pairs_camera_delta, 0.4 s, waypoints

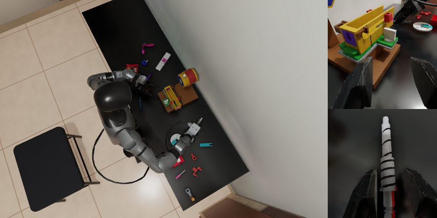R 179 126 1249, 44 -34 83, 79 58 -18, 33. L -65 -103 1231, 82 57 9, -54 81 -23, 45. Camera 1257, 0 -28 -96

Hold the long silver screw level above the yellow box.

R: position x=+5 y=-6 z=+11 rotation rx=+0.2 ry=-0.5 rz=-0.4 grip=-1 | L: grip=+1
